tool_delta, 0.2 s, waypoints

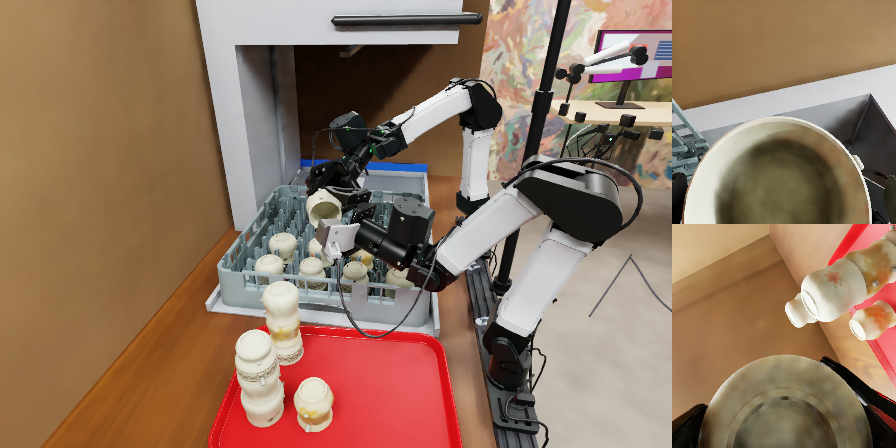R -33 359 714, -47 33 -82, 52 85 4, 73. L -25 355 677, -77 -18 61, 24 -97 3, 94. Camera 624, -1 49 87, 100 2 0

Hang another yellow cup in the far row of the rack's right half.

R507500489500500500460 L510497492498486501500
